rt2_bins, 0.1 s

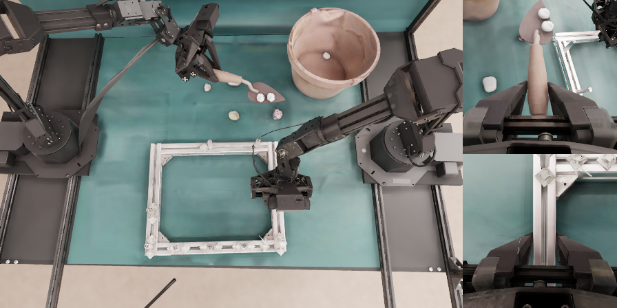R -166 -138 22, -52 -2 -85, -4 100 0, 30. L 149 32 166, -33 -67 -66, -94 20 26, 26. Camera -302 -6 895, 31 -1 -95, 2 -100 1

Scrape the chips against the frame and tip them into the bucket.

0 128 128 128 128 128 128 255 138 120 143 127 122 129 198
